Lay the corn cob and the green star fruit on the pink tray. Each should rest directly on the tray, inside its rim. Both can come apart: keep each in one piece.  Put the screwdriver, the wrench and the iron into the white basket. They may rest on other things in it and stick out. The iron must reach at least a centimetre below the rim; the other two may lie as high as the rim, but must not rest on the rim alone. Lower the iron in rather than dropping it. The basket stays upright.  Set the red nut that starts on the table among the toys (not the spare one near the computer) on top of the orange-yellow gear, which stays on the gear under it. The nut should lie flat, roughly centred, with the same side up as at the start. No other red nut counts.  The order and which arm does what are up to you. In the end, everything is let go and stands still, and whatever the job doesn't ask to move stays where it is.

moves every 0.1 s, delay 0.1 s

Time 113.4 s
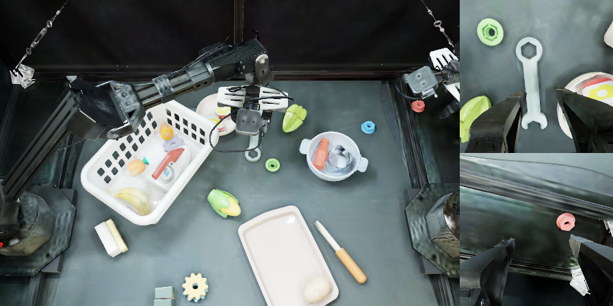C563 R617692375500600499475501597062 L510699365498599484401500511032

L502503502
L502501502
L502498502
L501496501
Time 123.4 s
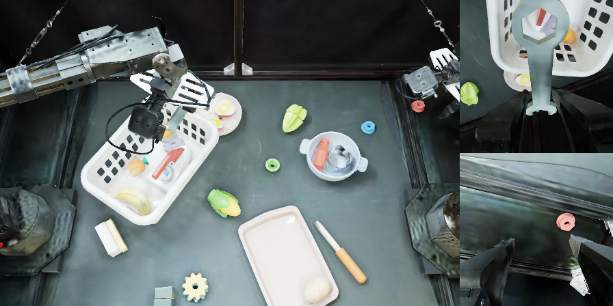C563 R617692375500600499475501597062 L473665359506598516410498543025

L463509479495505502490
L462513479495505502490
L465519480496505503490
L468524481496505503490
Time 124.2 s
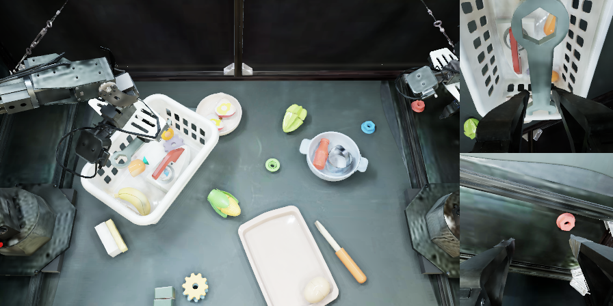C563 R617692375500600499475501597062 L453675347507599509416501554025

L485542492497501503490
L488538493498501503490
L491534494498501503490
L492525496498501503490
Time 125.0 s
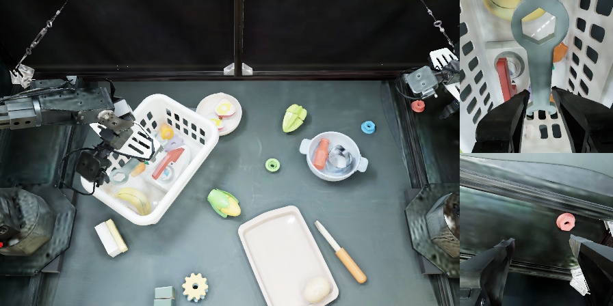C563 R617692375500600499475501597062 L450690345508599508417502556025

L493520497498499504490
L492519496498499503490
L492520496498500503490
L493518497498499503490
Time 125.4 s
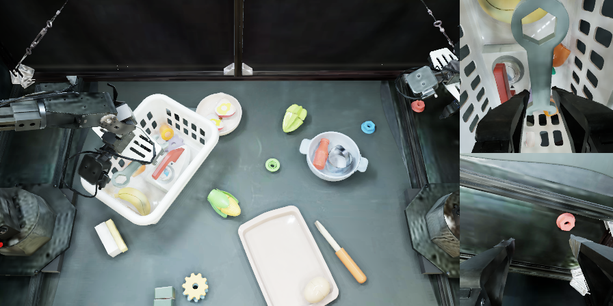C563 R617692375500600499475501597062 L450693345508599508417502556025

L492516496497499504490
L492513496498499504490
L492511496498500504490
L493511496498500504490
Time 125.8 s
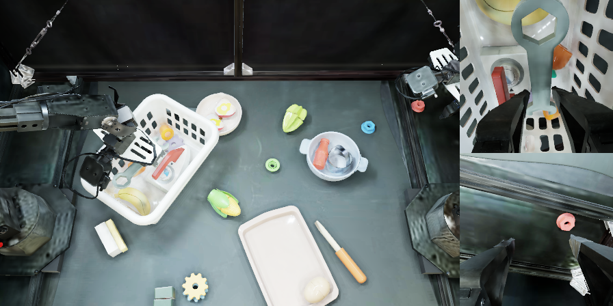C563 R617692375500600499475501597062 L450694345508599508417502556025

L493511496498499504490
L493510496498499504490
L495508497
L496505498
L498503499
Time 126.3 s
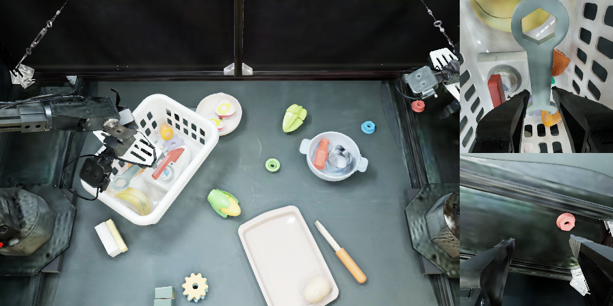C563 R617692375500600499475501597062 L449696344505600506417501555025

hold
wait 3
L499502499
L498505498
L498506498500501499490
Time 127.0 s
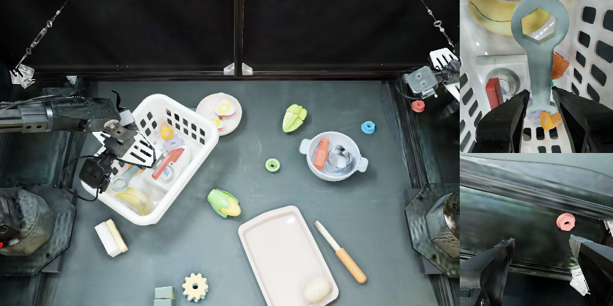C563 R617692375500600499475501597062 L448697344504600506416500555025

L498506499
L500506500
L500506500
L500506500
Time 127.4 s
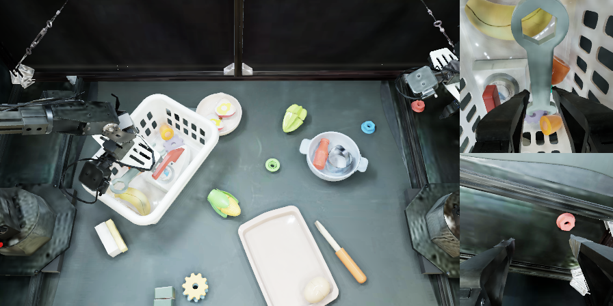C563 R617692375500600499475501597062 L447699344505600506417501555025

L500507500
L500507500
L500504501
L500502501
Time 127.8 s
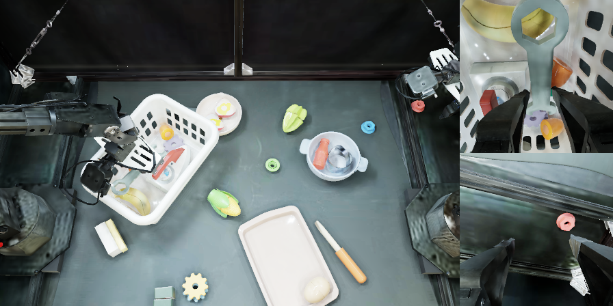C563 R617692375500600499475501597062 L448701344505600506417501555025

hold
hold
hold
R500496501500500500480 L500500501500500500514
R500494501500499500480 L500500500500500500512
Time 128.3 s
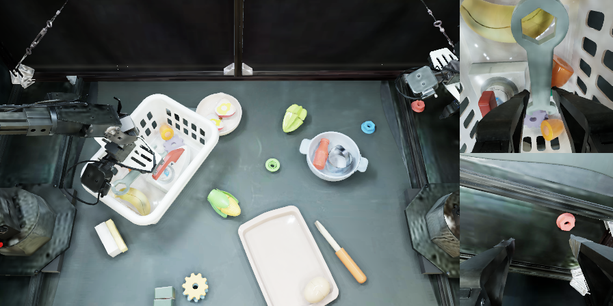C563 R617692374500600498475502597054 L448701344505600506417501556026

R500490503500499500488 L500489500500500500509
R501488507501497500500 L500478500
R501490508501496500500 L502464501
R501494509501496500500 L504456503
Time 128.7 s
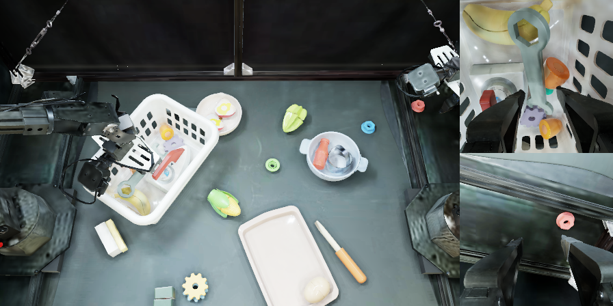C563 R617690375500600497472503596042 L446697343503600505417500556035

R502496509501496500500 L504453503
R502499509501496500500 L500454506501498498500
R503501508500497500500 L496454509501496498500
R503502509501497500500 L494456511501495498500
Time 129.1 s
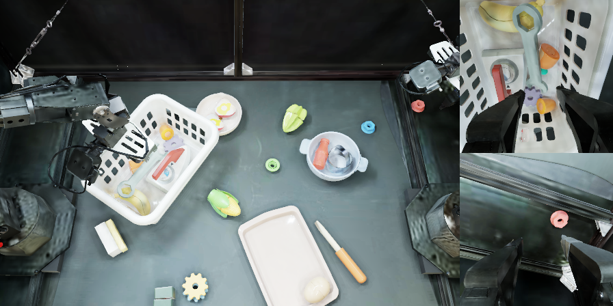C563 R617689377500600497467503594042 L446683344503600505416500554035

R503503509501496500500 L488460515501492498500
R503503510501496500500 L482466519501489498500
R503502509501497500500 L483473518501490498500
R503504509501496500500 L479482518501488498500
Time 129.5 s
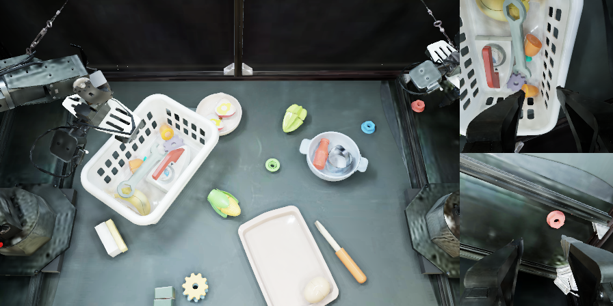C563 R618691379500600497463503593042 L439672349503600505410500544035

R503505510501495500500 L474488520501486499500
R504506511500495500500 L468494521501484499500
R504505512501495500500 L465500519501483499500
R504505512501496500500 L465507514501484500500
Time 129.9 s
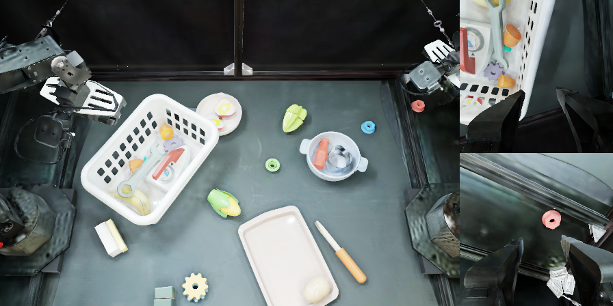C563 R619693382500600497457503590042 L429670356503600506404501528035

R503505510501496500500 L469509511501485500500
R503504509501497500500 L476509508500488500500
R503503507501497500500 L483511505500491500500
R503502506 L488513503500494500500
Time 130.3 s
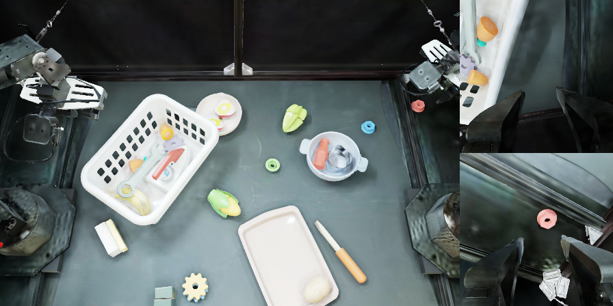C563 R619695384500600497453503588042 L420674359501600507401500514035

R502502505 L493511502501496499500
R502501505 L494510501500497500500
R502500504501499500500 L495508501500497500500
R502500504 L496507501
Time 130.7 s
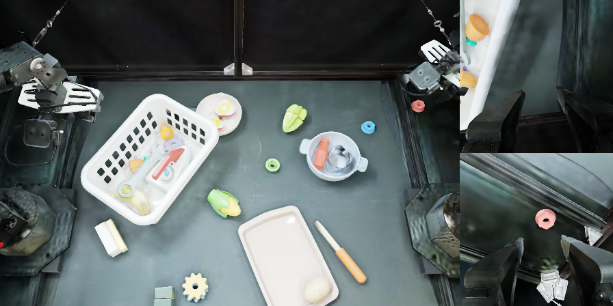C563 R620696385500600497452503588042 L417678359502600507401501511035

R501500504 L496508501500497500500
R501500504 L496508502
R501500504501499500500 L496507501
R501500503 L497505501
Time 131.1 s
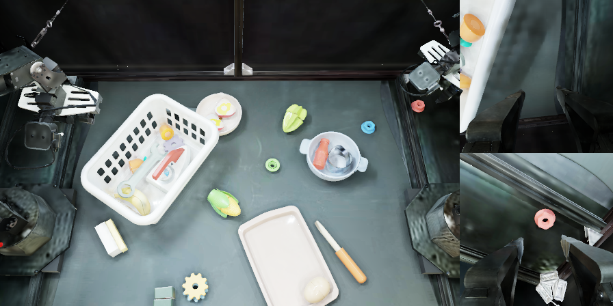C563 R620697385500600497451503587042 L416680359502600507400501509035

R501499503 L499502501
R501499502 L500501500
R501499502
R501499502
R501499502
R501499502
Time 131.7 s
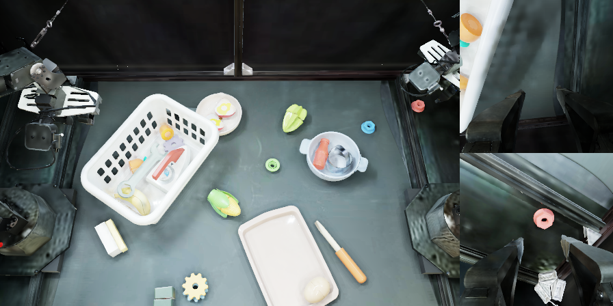C563 R620697386500600498451502587042 L416681360501600507400501508035

hold
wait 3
R501502501
R502505501
R503506501
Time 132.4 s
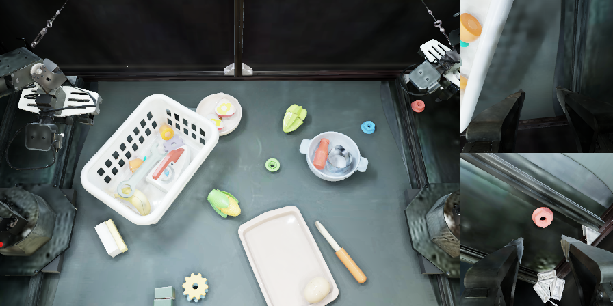C563 R620697387500600498451502587042 L416681360501600507400501508035

R502507501
R502508501
R501507500
R501508499
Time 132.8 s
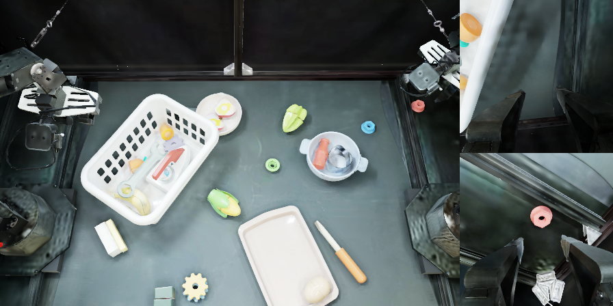C563 R621699388500600499451501587042 L416681360501600507400501508035

R501509498
R501509497
R501510496
R501511495
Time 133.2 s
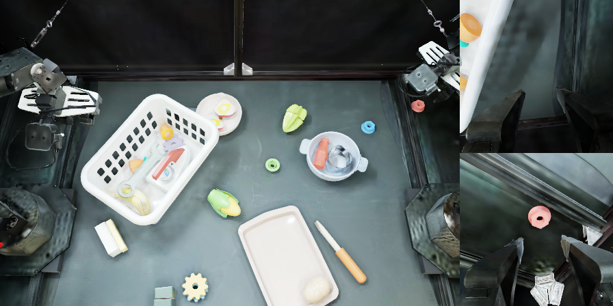C563 R621702389500600499451501587042 L416681360501600507400501508035

R500510496
R500510496
R500510495
R500509495
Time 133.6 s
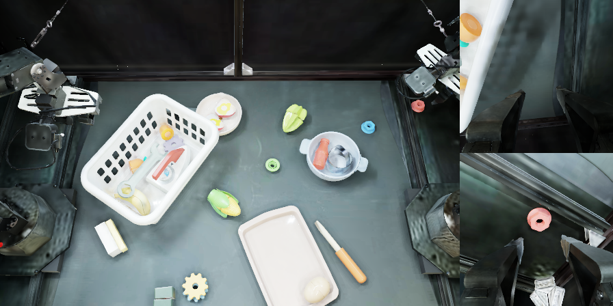C563 R621704389500600499451501587042 L416681360501600507400501508035

R500510495
R500511495
R500510495
R500510495
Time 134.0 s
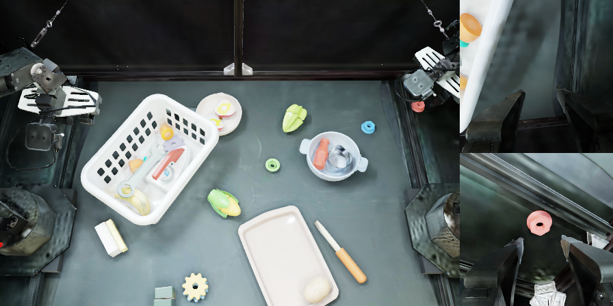C563 R621707389500600499451501587042 L416681360501600507400501508035

R500510494
R500510494
R500510494
R500509495
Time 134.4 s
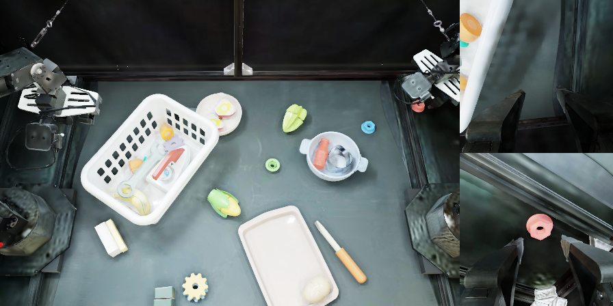C563 R621709389500600499451501587042 L416681360501600507400501508035

R499509495
R499510494
R499510494
R499510495
